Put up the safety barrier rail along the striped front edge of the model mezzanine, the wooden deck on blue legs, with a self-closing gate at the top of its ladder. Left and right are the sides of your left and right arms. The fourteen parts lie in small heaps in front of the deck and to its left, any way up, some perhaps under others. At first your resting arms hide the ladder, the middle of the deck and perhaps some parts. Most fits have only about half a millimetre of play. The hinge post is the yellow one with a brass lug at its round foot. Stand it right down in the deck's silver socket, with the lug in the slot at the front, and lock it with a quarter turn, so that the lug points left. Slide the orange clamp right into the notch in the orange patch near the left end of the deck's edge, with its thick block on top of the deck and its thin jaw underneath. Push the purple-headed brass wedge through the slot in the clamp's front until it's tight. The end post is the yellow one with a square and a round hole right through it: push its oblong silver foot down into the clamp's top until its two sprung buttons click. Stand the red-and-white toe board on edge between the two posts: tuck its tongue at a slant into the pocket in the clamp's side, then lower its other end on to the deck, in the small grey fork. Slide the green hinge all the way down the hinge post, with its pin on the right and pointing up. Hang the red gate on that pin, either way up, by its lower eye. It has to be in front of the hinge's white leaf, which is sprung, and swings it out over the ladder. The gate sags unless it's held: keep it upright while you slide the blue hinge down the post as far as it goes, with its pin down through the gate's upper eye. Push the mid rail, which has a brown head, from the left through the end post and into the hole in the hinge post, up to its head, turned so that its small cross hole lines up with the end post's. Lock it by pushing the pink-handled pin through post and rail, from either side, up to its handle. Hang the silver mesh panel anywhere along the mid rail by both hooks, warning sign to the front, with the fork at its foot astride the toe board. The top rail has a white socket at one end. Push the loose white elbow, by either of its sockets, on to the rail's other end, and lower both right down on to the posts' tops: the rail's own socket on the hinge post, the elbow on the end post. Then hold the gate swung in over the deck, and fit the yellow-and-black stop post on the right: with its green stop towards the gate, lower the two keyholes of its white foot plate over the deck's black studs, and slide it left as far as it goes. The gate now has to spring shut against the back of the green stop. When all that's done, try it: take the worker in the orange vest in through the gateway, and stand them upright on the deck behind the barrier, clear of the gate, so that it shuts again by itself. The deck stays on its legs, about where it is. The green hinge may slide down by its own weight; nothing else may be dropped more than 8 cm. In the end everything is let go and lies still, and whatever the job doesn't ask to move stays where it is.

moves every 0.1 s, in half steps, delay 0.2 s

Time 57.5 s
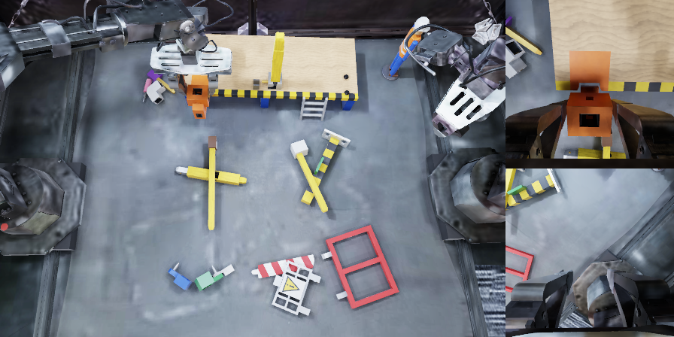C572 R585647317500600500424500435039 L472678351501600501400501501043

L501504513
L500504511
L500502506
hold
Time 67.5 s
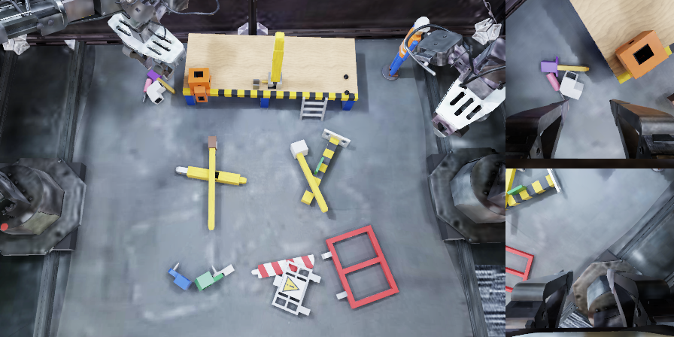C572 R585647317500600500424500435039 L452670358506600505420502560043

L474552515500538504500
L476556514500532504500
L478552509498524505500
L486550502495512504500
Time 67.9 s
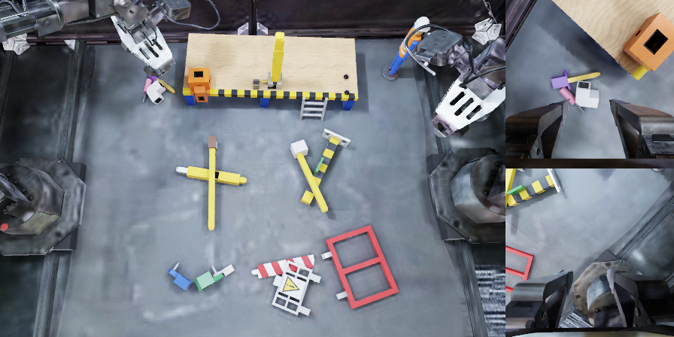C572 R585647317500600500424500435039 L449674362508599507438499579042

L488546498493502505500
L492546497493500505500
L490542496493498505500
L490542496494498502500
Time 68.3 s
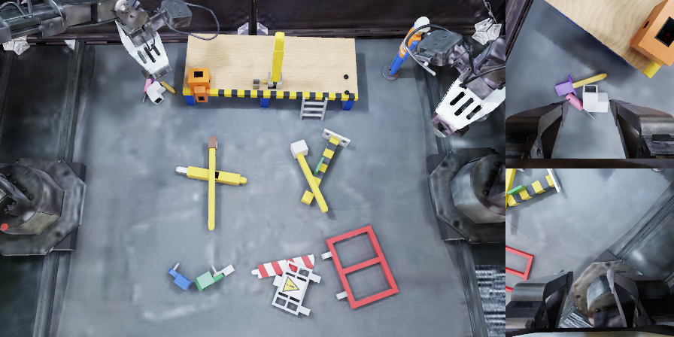C572 R585647317500600500424500435039 L448678364509599508445498584042

L490542496494498502500
L491540495493498505500
L489534494493498505500
L491528493493498505500
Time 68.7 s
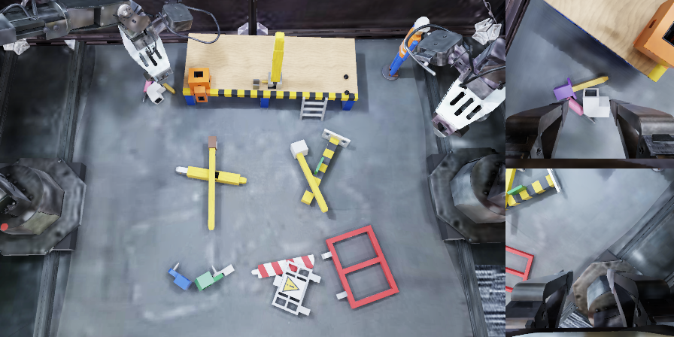C572 R585647317500600500424500435039 L448681364509599508445498584042

L491526493493498505500
L491526493493498505500
L491524493493498505500
L491522495494498502500
L491518495
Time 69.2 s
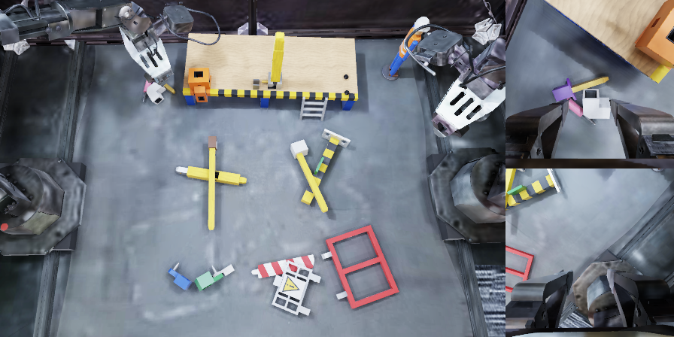C572 R585647317500600500424500435039 L448682364509599508445498584042

L495512498
L497506497
hold
hold
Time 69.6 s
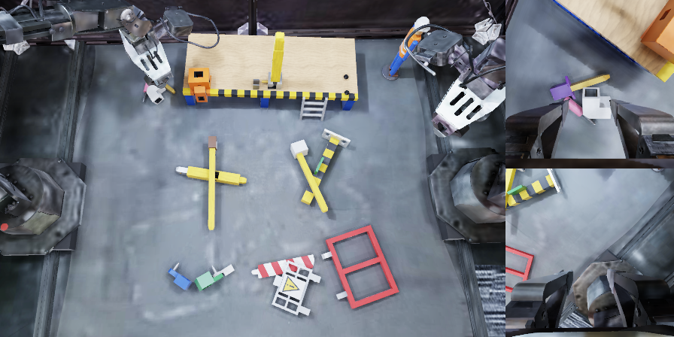C572 R585647317500600500424500435039 L447685364507600506445499583042

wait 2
L500506500
L500512500
L502516499501500502500
L501516497
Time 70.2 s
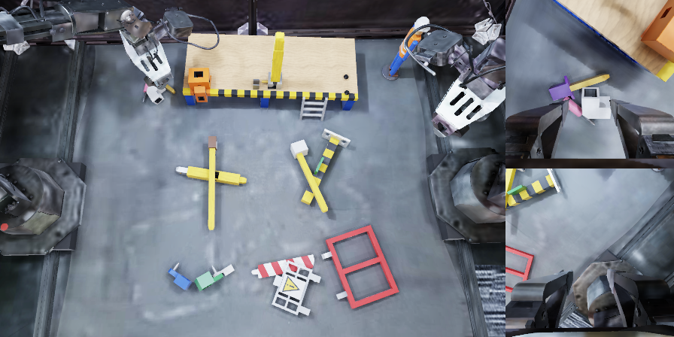C572 R585647317500600500424500435039 L447686363507600506445499583042

L502516499
L502516499
L502516499
L501512497
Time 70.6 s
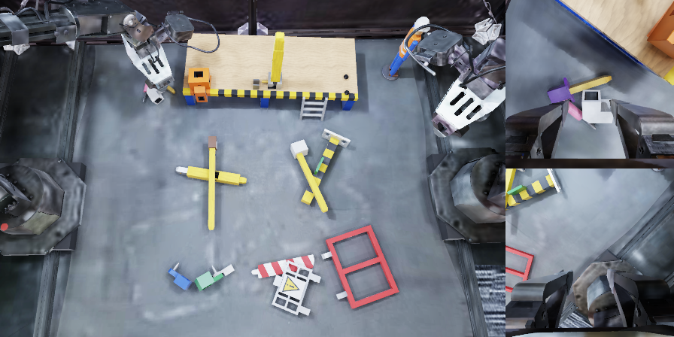C572 R585647317500600500424500435039 L447688364507600506445499584042

L502512499
L504514498
L504516498
L501514497
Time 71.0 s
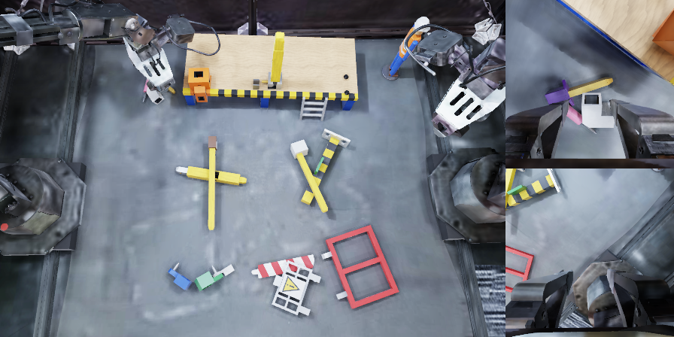C572 R585647317500600500424500435039 L447691364507600506445499583042

L504506498
hold
hold
hold
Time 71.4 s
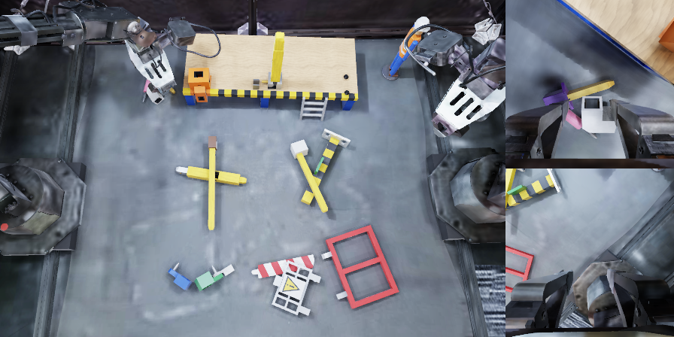C572 R585647317500600500424500435039 L447693364507600506445499583042

hold
hold
hold
hold
hold
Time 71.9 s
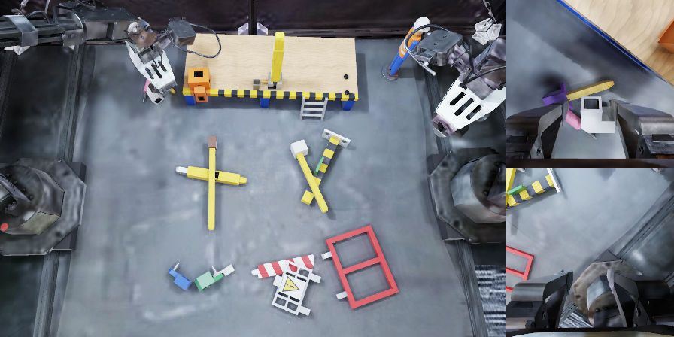C572 R585647317500600500424500435039 L447693364507600506445499583042

hold
hold
L500500500500500500460
L500500500500500500460
L500500500500500500472
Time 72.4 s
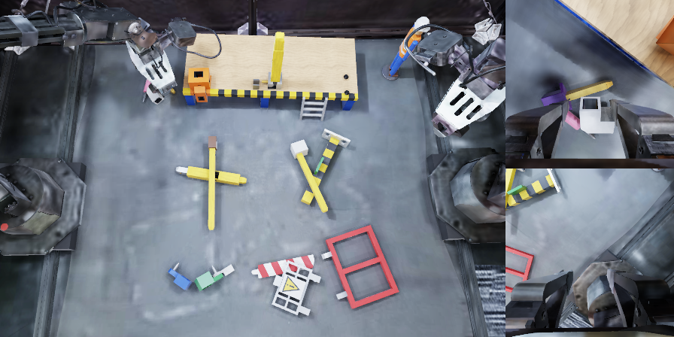C572 R585647317500600500424500435039 L447693364507600506445499583035

L500500500500500500480
L500500500500500500480
L500500500500500500480
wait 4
L504476505501500497490
L506452508503500497490
L509434511505502496490
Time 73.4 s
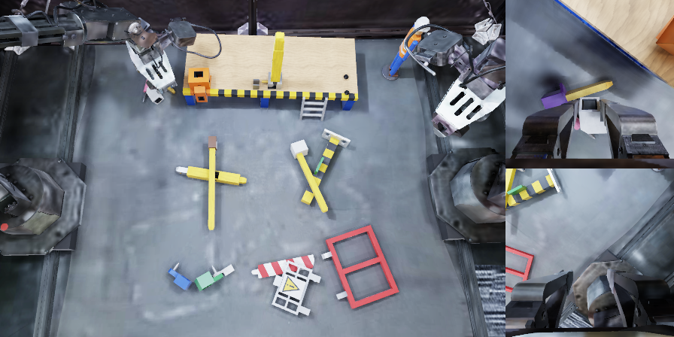C572 R585647317500600500424500435039 L447693363506600505445499583021

L512424512507500495490
L520440485501500497490
L529454460496500500490
L537472439494502500490
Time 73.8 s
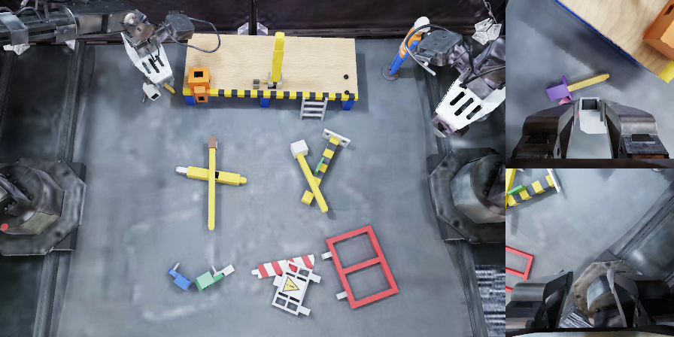C572 R585647317500600500424500435039 L447686362506600504445500583021

L541482431494502500490
L537488433494502500490
L530492427493500503490
L525494425493500503490
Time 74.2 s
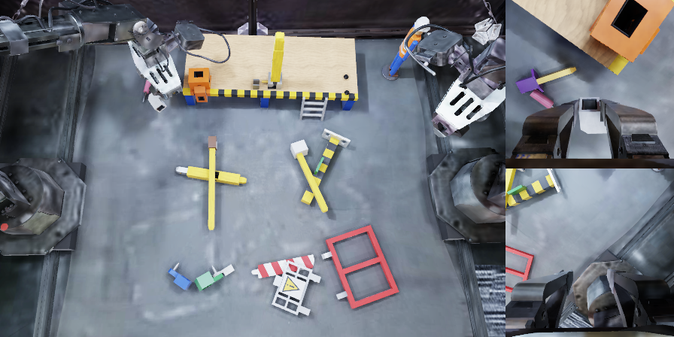C572 R585647317500600500424500435039 L452683352504600499445503583021

L524494423493500503490
L519494421493500505490
L515494420494500507490
L513496421493502505490
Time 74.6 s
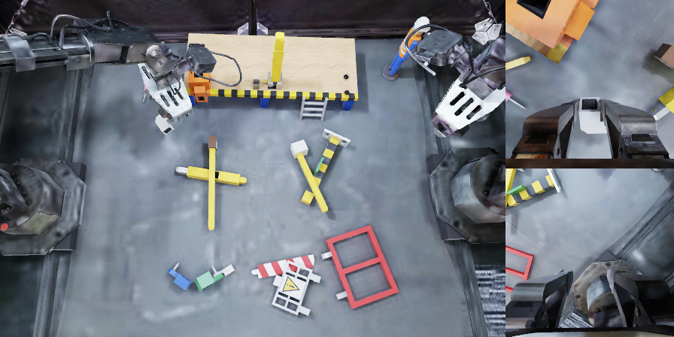C572 R585647317500600500424500435039 L457684338500600494444505583021

L507496419494502507490
L505494418494500507490
L503494419494500507490
L497496419495502509490
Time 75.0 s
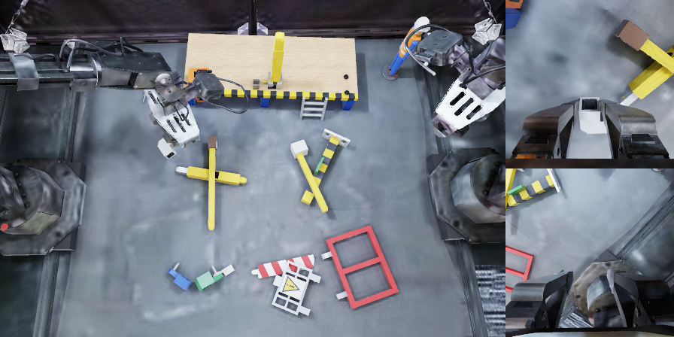C572 R585647317500600500424500435039 L459685324495599490444506583021

L490498420496502510490
L488496418496502510490
L487496421498500510490
L483496429498500510490
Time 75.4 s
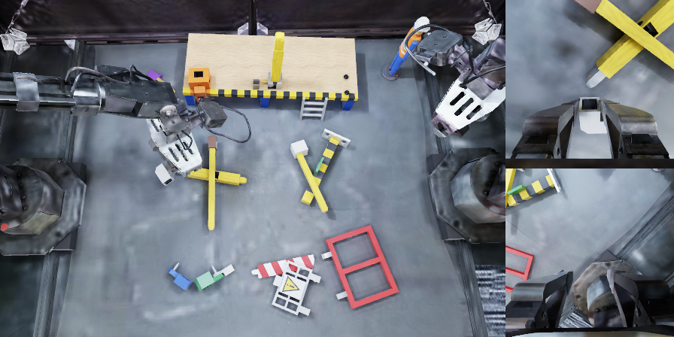C572 R585647317500600500424500435039 L458686309488598486444505583021

L484496440499502507490
L483502453499500507490
L485504463
L488506470500500504490
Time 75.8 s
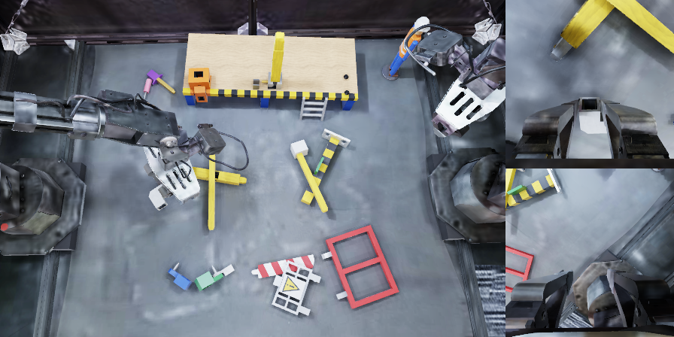C572 R585647317500600500424500435039 L456687297482597485444502583021

L492504480
L495508489
L496512495
L497516499
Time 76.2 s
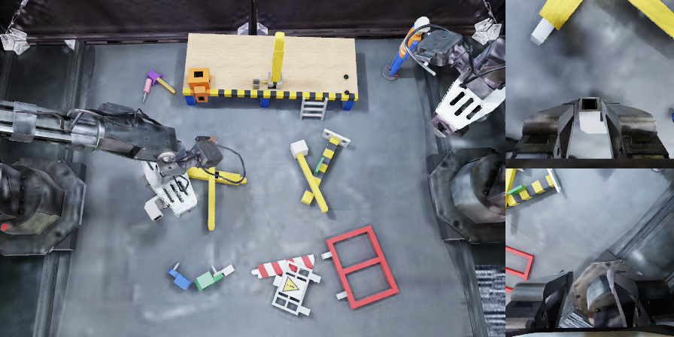C572 R585647317500600500424500435039 L454688292479597485444501583021

L497518499
L497520497
L495516498
L495510498
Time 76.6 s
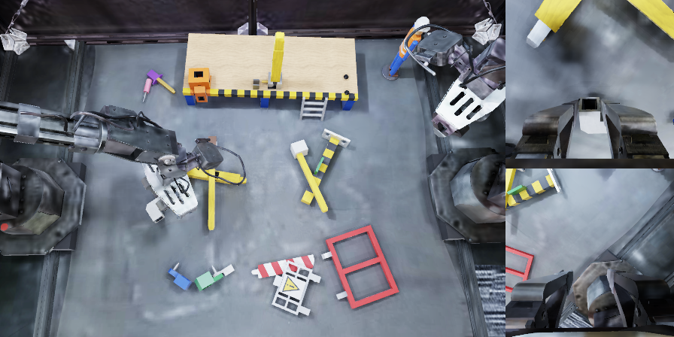C572 R585647317500600500424500435039 L454690292480597485444501583021

L496506500
L497504499
L497502499
hold
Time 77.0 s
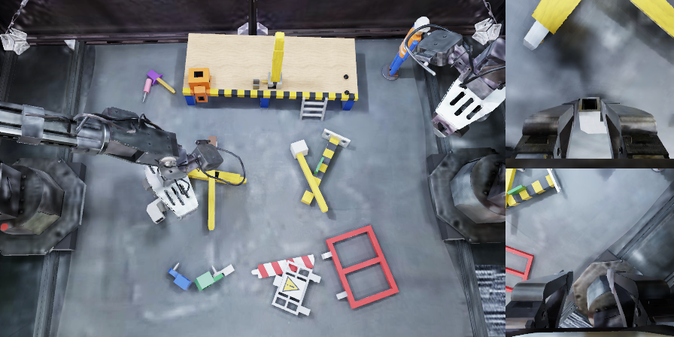C572 R585647317500600500424500435039 L454692292480597485443501582021

hold
L498506501
L496512502
L496516502501502502490
L499516503
L499516503
L498516501
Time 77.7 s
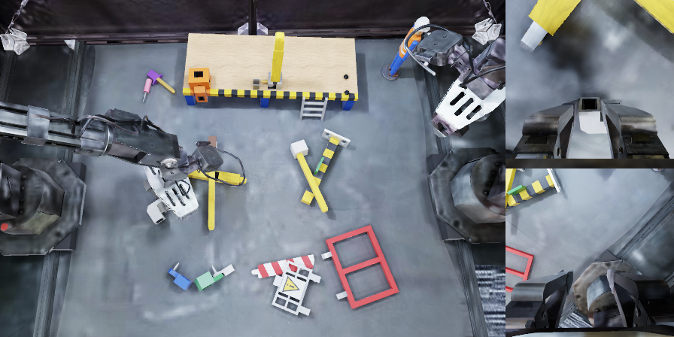C572 R585647317500600500424500435039 L454694292479597485443501582021

L498510501
L496506502
hold
L496504502
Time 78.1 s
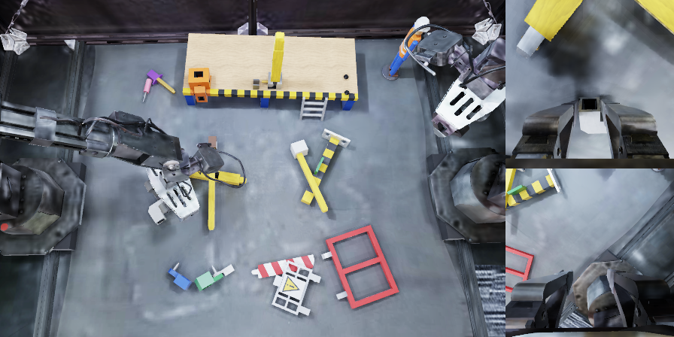C572 R585647317500600500424500435039 L454696292479597485444500583021

L496504502
L498502501
L500500500
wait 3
L500500500500500500524
L500500500500500500524
L500500500500500500519
hold
hold
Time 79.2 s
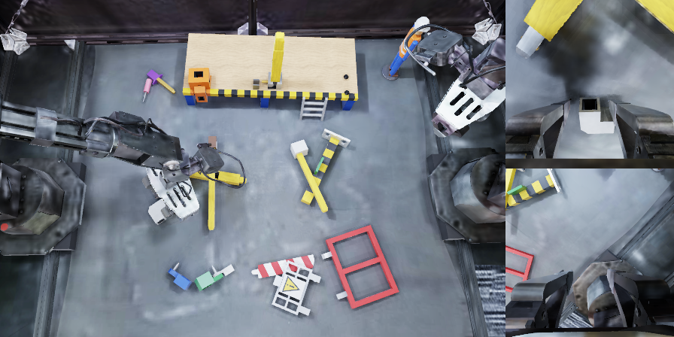C572 R585647317500600500424500435039 L454696292479597485444500583041

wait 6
L510478504501500497500
L520456507500500494500
L525442518503490492500
L523438529506482493500
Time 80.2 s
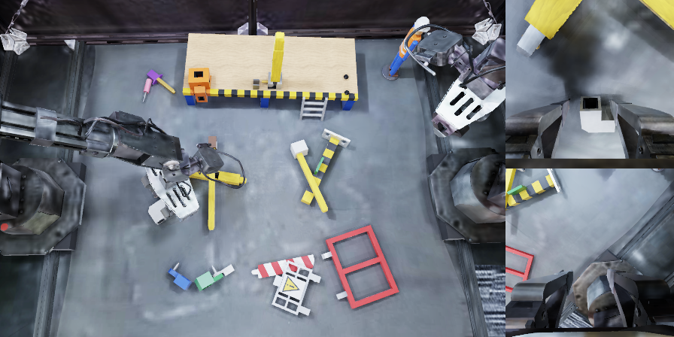C572 R585647317500600500424500435039 L453695292478596485444500583042

L510454546507468497500
L501466554508458499500
L498474557509454496500
L498474557511454495500
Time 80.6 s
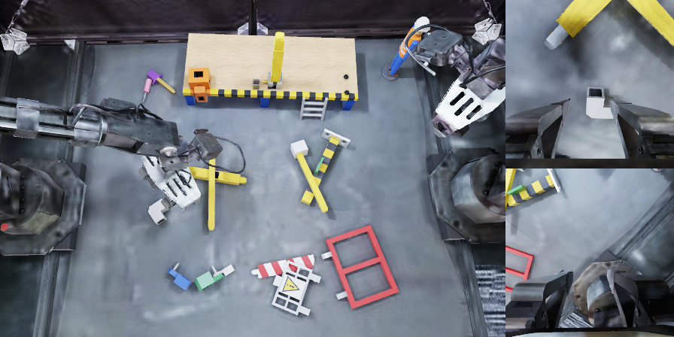C572 R585647317500600500424500435039 L454688296480597485435498576042

L493476557511454495500
L490476554511454495500
L486478556512454497485
L486478554512454497485
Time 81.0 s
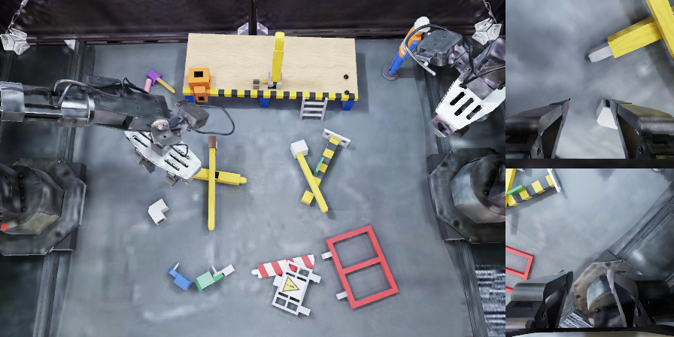C572 R585647317500600500424500435039 L454684305485598486417495556042

L484480554510456498491
L484482554509456496500
L484484556509454496500
L486484556510454498500
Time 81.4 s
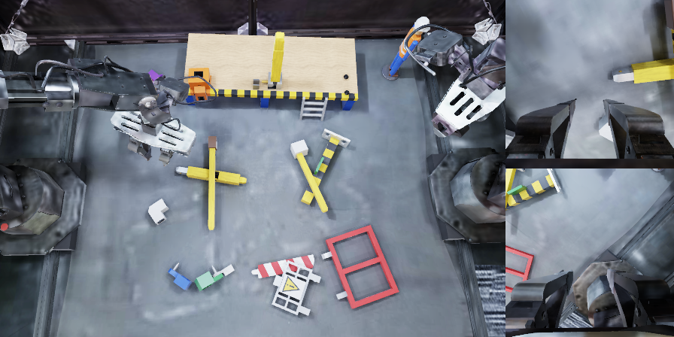C572 R585647317500600500424500435039 L451681314489599489405493532028

L490488560510452498500
L496488564512454497500
L503490570511454495500
L510490576511454495500
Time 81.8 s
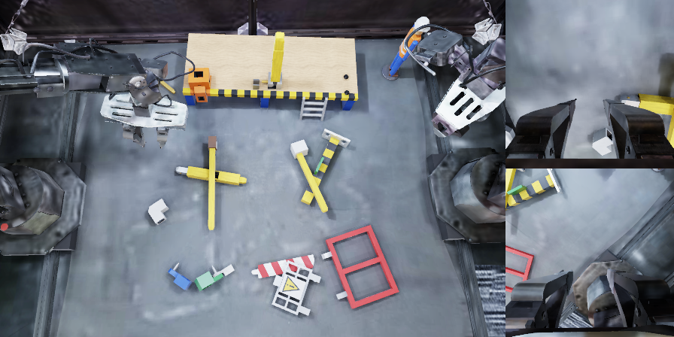C572 R585647317500600500424500435039 L449680322491599490400491504028

L510496580511454495500
L509500583511454495500
L507500586509454496500
L506502588509454496500
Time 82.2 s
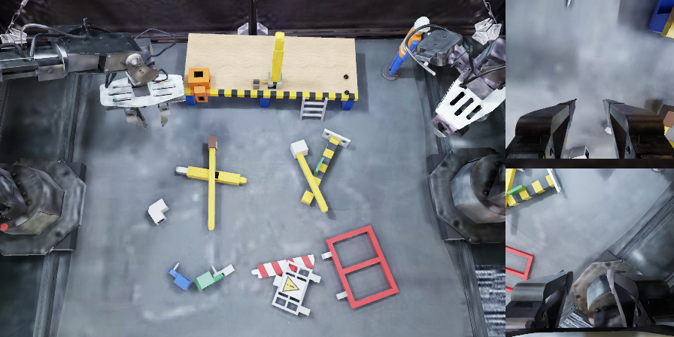C572 R585647317500600500424500435039 L449680334494600494403493477028

L503504590510454498500
L501504591512454497500
L496504590512454497500
L494504589511456495500
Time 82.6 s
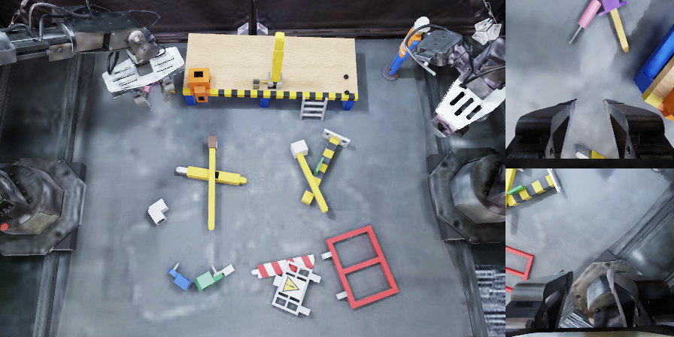C572 R585647317500600500424500435039 L449681347496600497413496451028

L495500565507470497500
L492502558507474497500
L492504553506474498500
L492504553507476497500
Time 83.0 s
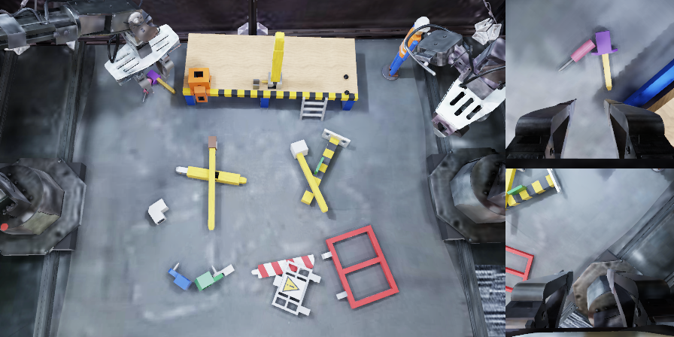C572 R585647317500600500424500435039 L448682359497600501426499433028

L491502547506480498500
L497506534506486498500
L499510524504492498500
L500512520504496498500
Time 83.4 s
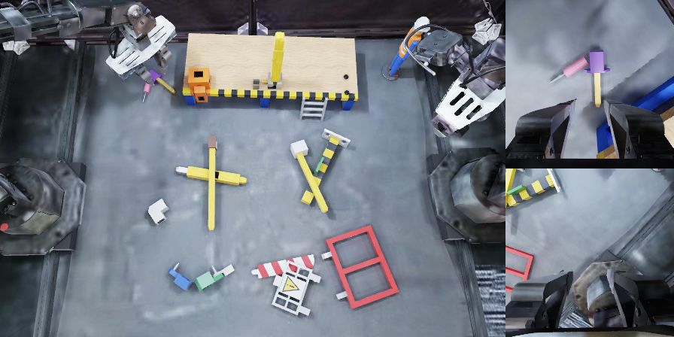C572 R585647317500600500424500435039 L447684364498600502434500425028

L498512516
L498510516504494498500
L497512514502494499500
L494512511
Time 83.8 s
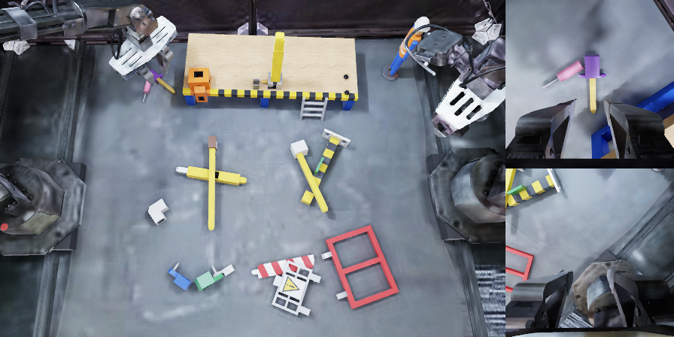C572 R585647317500600500424500435039 L447687366498600504435502424028

L494506511
L493500509
L495500509
L495498509
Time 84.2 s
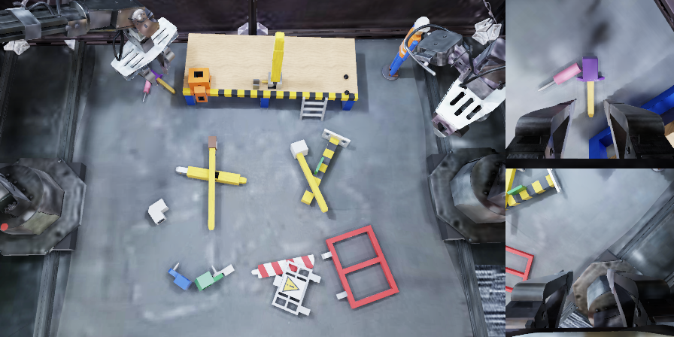C572 R585647317500600500424500435039 L447689367498600504436502423028

L495498509
L495498509
L498498505
L502498504
hold
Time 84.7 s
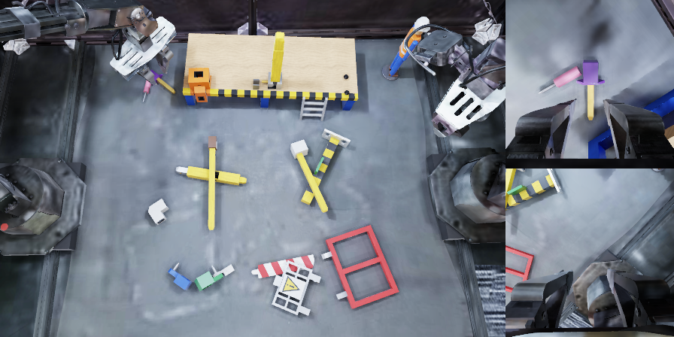C572 R585647317500600500424500435039 L446689368498600504437502423028

hold
L503506501502502499500
L501512502
L500516500504502498500
L498518496
L498520494
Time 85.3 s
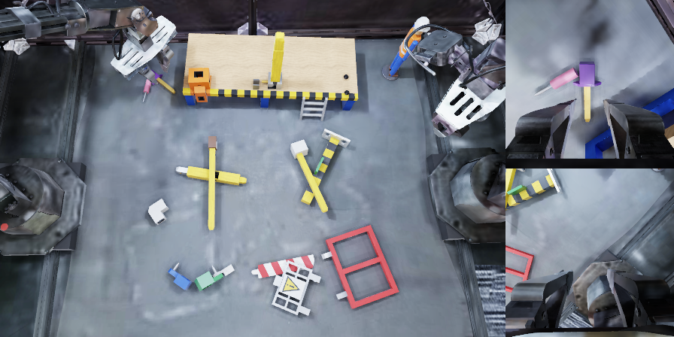C572 R585647317500600500424500435039 L447689369499600505437504423028

L494522492
L494522492
L494518492
L495518493
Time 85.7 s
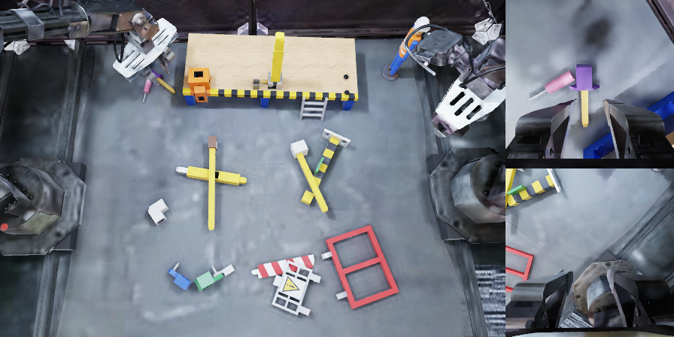C572 R585647317500600500424500435039 L447692369500600507437505423028

L495520493
L495522493
L494518492
L494512492
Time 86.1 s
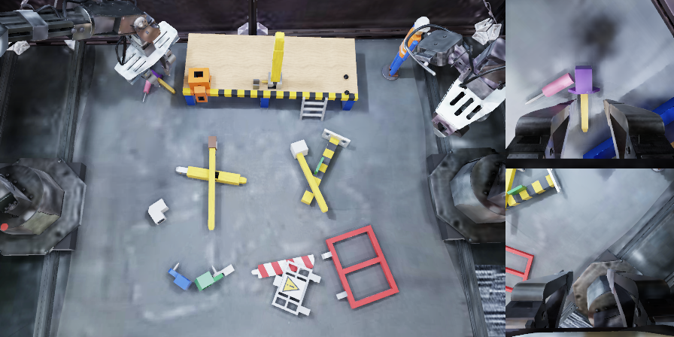C572 R585647317500600500424500435039 L447694369499600507436505423028

L494508492
L494508492
L494506492
L494506492
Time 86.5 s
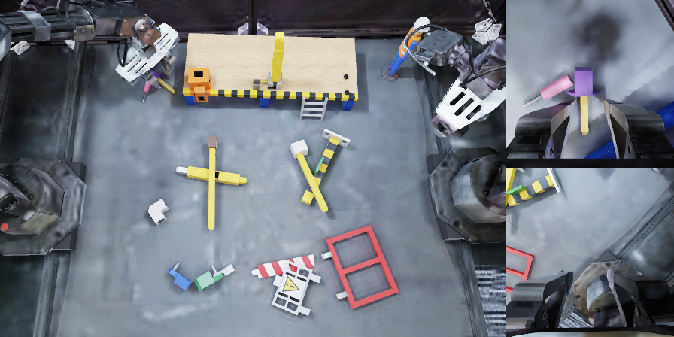C572 R585647317500600500424500435039 L447695369499600507436505423028

L495504493
L498502496
hold
hold
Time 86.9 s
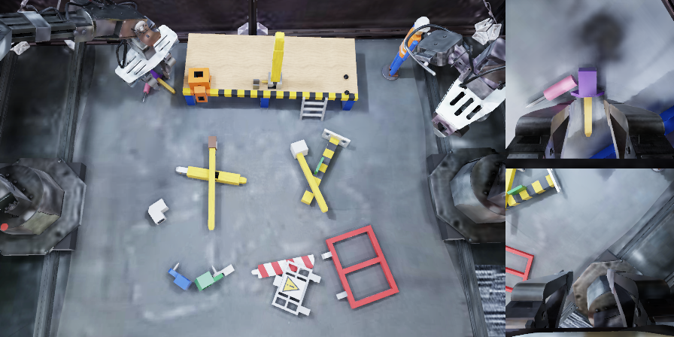C572 R585647317500600500424500435039 L447696368499600506436504423028

hold
L500500500500500500472
L500500500500500500472
L500500500500500500485
L500500500500500500493
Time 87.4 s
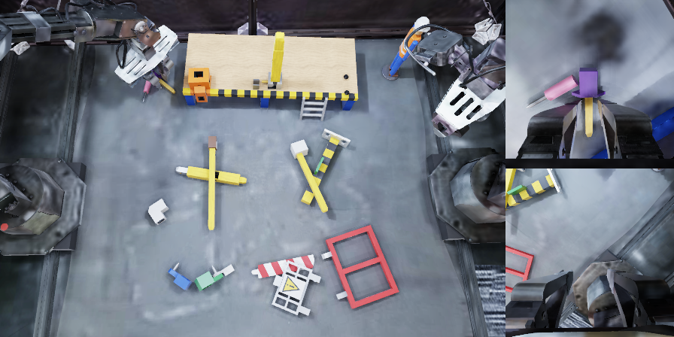C572 R585647317500600500424500435039 L447696368499600506436504423011

L500500500500500500494
L500500500500500500494
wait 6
L504476505503500497494
L508450510505500496494
L508432510505500496494
L510420509507500495494
L512428482503500497494
